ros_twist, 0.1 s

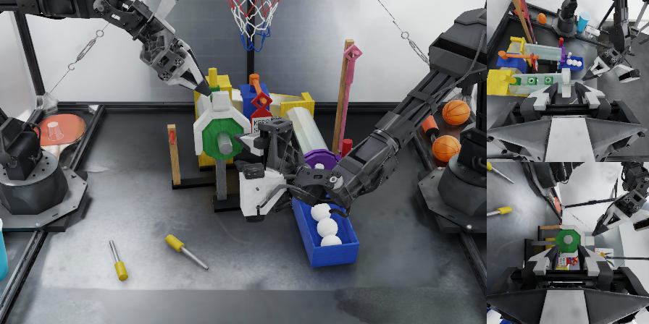R -113 23 230, 70 69 -17, 21 3 98, 42. L -26 87 310, -4 -71 -70, -97 -14 20, 39. Camera -830 7 729, 81 1 -59, 1 -100 0

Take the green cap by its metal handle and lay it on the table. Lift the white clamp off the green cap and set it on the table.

right_twist: {linear: {x: 0.051, y: 0.052, z: -0.009}, angular: {x: 0.00, y: 0.00, z: 0.00}}
right_gripper: {position: 0.043}
left_twist: {linear: {x: -0.002, y: -0.050, z: -0.051}, angular: {x: 0.00, y: 0.00, z: 0.00}}
left_gripper: {position: 0.040}
